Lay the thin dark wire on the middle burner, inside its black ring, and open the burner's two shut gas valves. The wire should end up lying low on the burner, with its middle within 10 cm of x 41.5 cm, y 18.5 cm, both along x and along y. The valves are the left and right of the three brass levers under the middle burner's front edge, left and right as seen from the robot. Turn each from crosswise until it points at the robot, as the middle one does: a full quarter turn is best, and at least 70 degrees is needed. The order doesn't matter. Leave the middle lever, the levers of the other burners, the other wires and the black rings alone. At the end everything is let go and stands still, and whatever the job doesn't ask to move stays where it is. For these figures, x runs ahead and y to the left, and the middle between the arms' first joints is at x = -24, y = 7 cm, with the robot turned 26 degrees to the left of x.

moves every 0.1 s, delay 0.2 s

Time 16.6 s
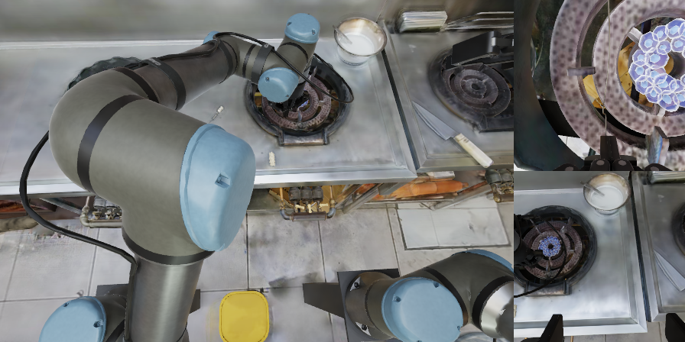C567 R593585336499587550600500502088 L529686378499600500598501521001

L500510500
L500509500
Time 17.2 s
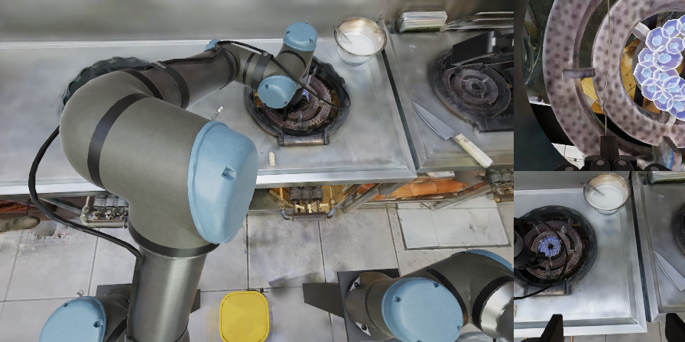C567 R593585336499587550600500502088 L529691378499600500598501521001

L500501500500500500514
hold
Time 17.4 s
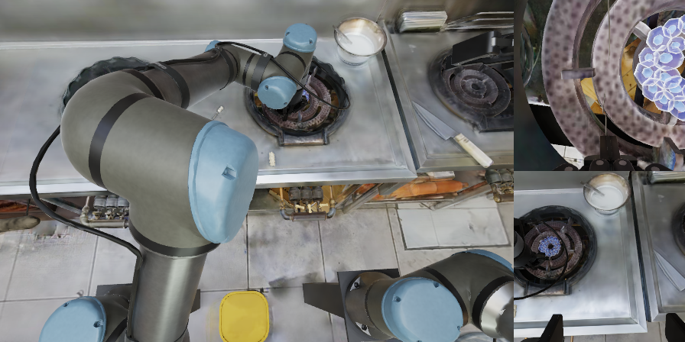C567 R593585336499587550600500502088 L529691378499600500598501520008

hold
hold
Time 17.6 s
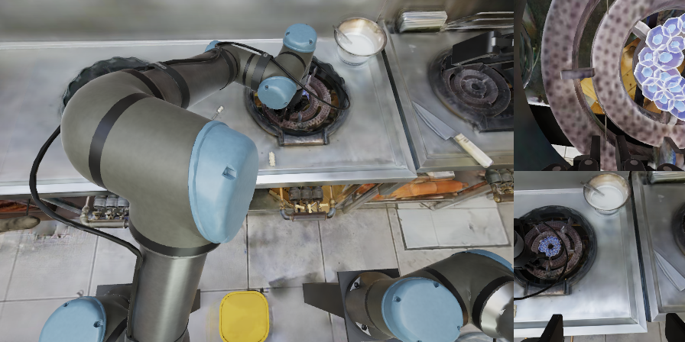C567 R593585336499587550600500502088 L529692378499600500598501520016

hold
hold
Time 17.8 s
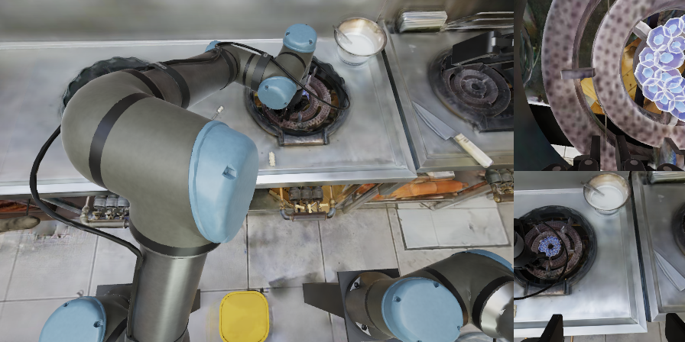C567 R593585336499587550600500502088 L529692378499600500598501521016

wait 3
L500495499
L500490500
L500486500
L500484501
L500484501
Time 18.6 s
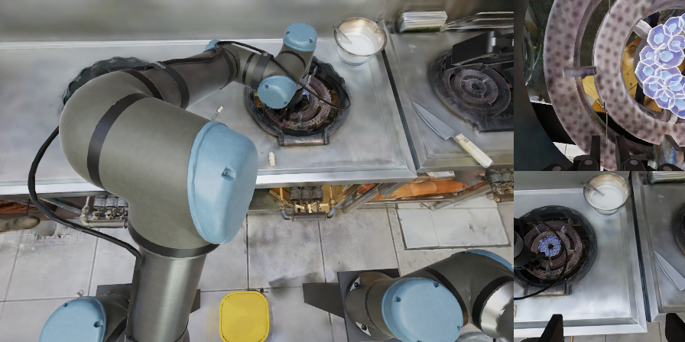C567 R593585336499587550600500502088 L528690378499600500598501521016

L501483501
L501483501
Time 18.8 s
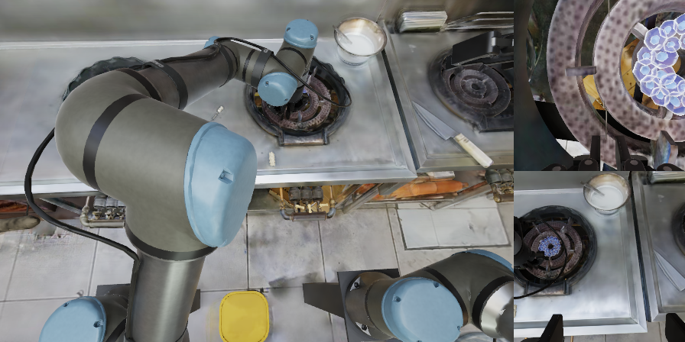C567 R593585336499587550600500502088 L528688378499600500598501521016

L500483501
L500484501
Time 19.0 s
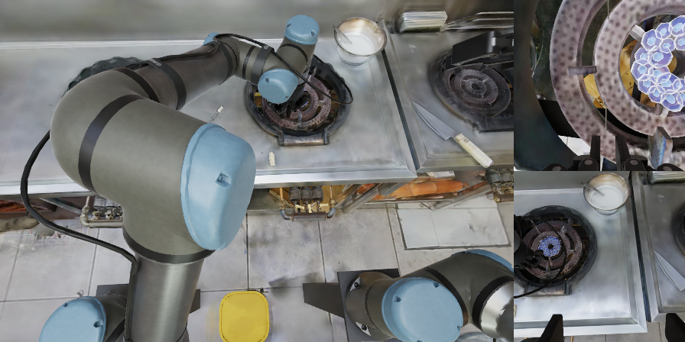C567 R593585336499587550600500502088 L528686378499600500598501521016

L500484501
L500484501
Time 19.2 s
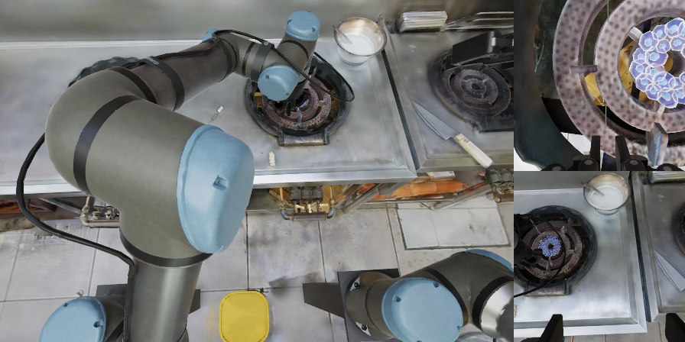C567 R593585336499587550600500502088 L528683378499600500598501521016

L500483501
L501483501
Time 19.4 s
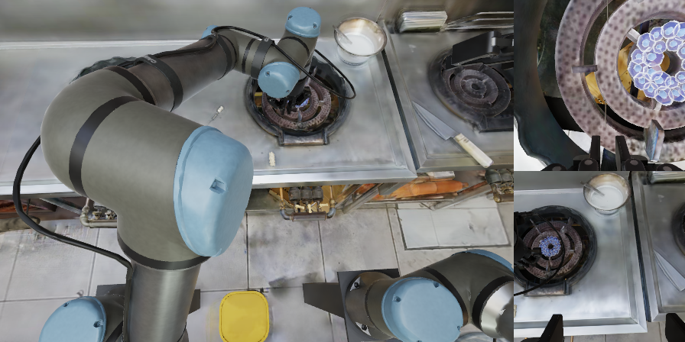C567 R593585336499587550600500502088 L528681378499600500598501521016

L501484501
L500489501
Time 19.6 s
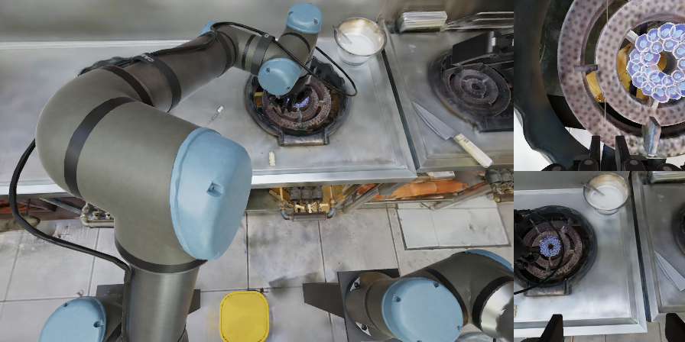C567 R593585336499587550600500502088 L528679378499600500598501521016

L500493500
L500496500
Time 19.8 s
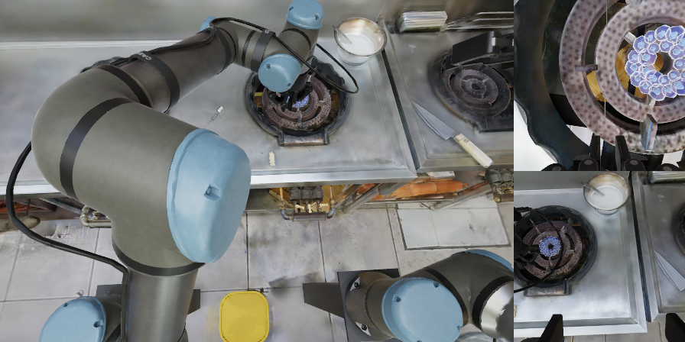C567 R593585336499587550600500502088 L529676378499600500598501521016

L500497500
L500498500
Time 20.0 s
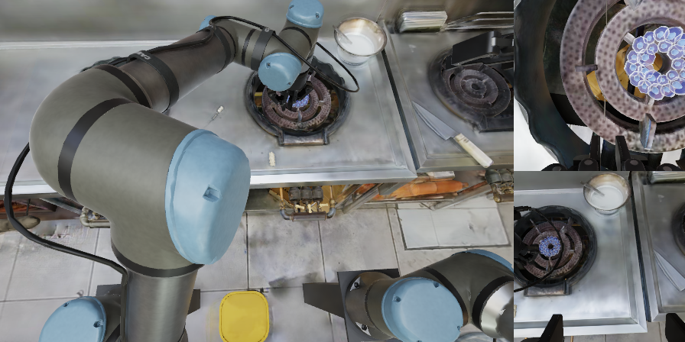C567 R593585336499587550600500502088 L529676378499600500598501521016

L500498500
hold
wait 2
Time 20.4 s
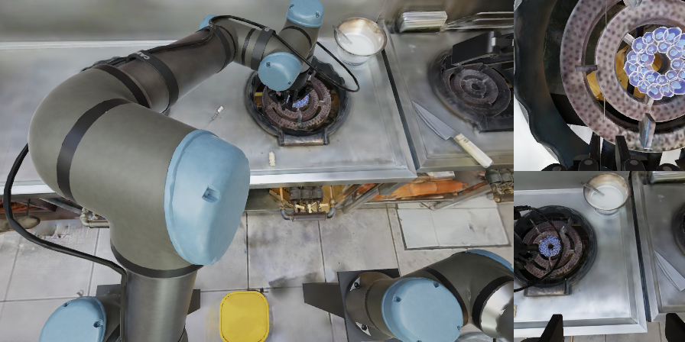C567 R593585336499587550600500502088 L529675378499600500598501521016

hold
L502500497
L509500489500497500500
L518501476500494500500
L527501463501490500500
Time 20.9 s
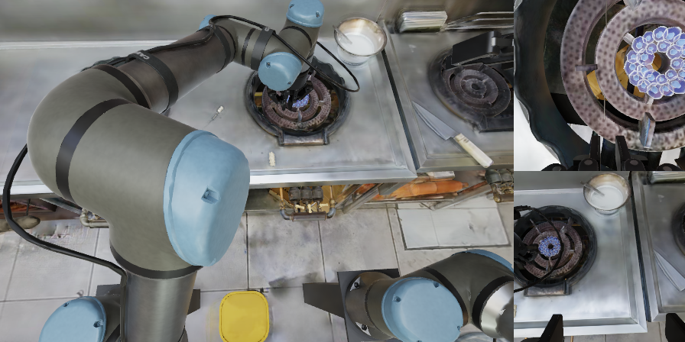C567 R593585336499587550600500502088 L529675378499600500598501521016

L532502451501487500500
L535502442501485500500
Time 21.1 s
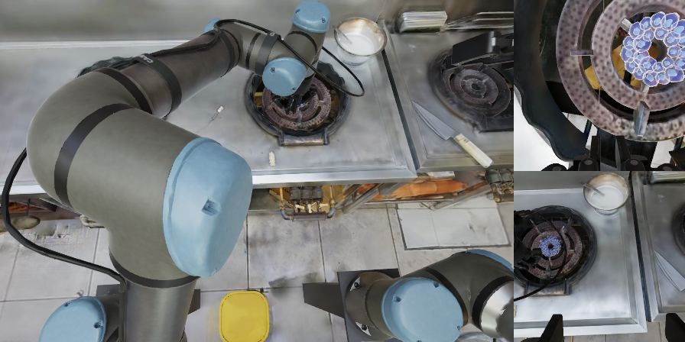C567 R593585336499587550600500502088 L533675373499600500597501525016

L536503434500483499500
L535503429500482499500
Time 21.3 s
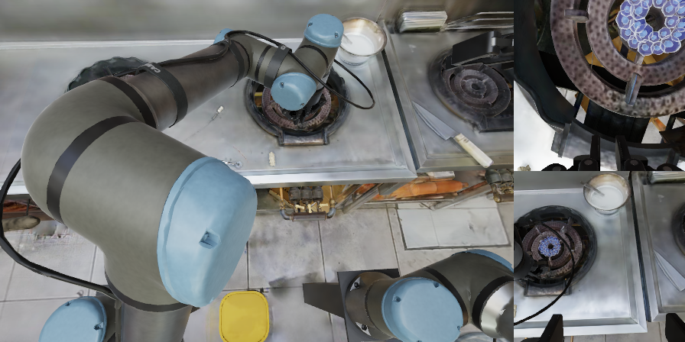C567 R593585336499587550600500502088 L539676363499600501594501534016

L532503426500481500500
L528503425500482500500
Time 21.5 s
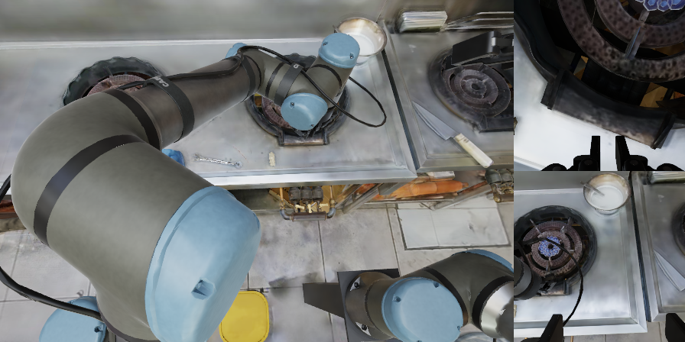C567 R593585336499587550600500502088 L544676354499600501591501541016

L523504427500482500500
L518504431500484500500
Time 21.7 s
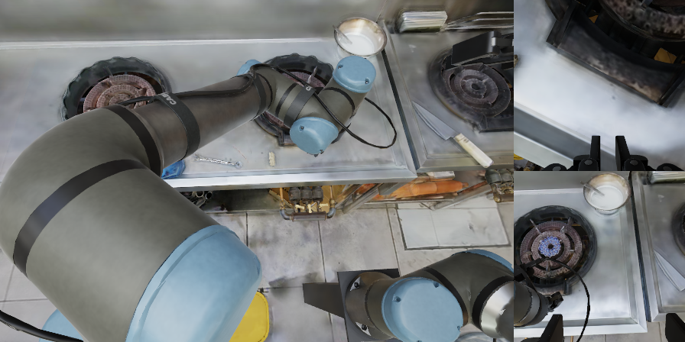C567 R593585336499587550600500502088 L551677337499600500584501555016

L513503439500485500500
L509503449500488500500
